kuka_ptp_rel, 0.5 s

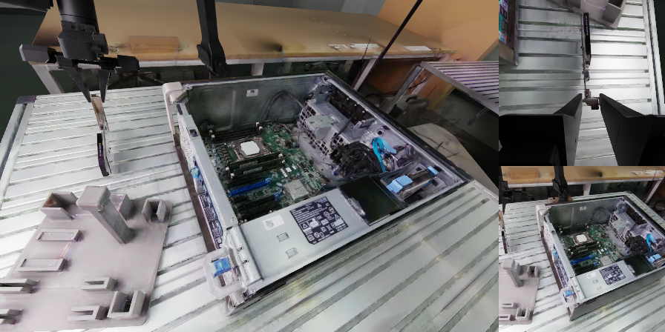R joints -42 99 75 -50 -22 -71, 317 -200 114, 43 11 -90, 50 -86 14, 18. Camera 678 157 398, -66 2 -75, -13 98 14

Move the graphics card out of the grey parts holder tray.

PTP_REL {A1 -0.31, A2 0.19, A3 -1.54, A4 1.92, A5 -0.42, A6 -0.05}
GRIP(0.0)
